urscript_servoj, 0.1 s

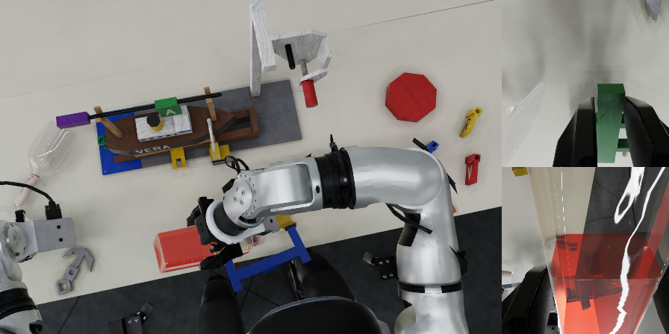R joints -108 -28 76 -4 -86 -54 -19, 176 111 157, -21 55 -81, -98 -12 17, 55. L joints -38 79 -36 37 16 -16 -70, 235 406 45, 0 17 -99, -100 -5 -1, 16. Camera 142 39 844, 19 -4 -98, -19 -98 0
servoj([-1.8772, -0.4964, 1.3210, -0.0781, -1.5043, -0.9434, -0.3252]) # right
rq_move(83) # right
servoj([-0.6662, 1.3781, -0.6266, 0.6377, 0.2868, -0.2733, -1.2274]) # left
rq_move(206) # left

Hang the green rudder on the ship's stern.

servoj([-1.9000, -0.4868, 1.3584, -0.0739, -1.5627, -0.9690, -0.3444]) # right
rq_move(99) # right
servoj([-0.6620, 1.3801, -0.6300, 0.6458, 0.2774, -0.2784, -1.2238]) # left
rq_move(255) # left
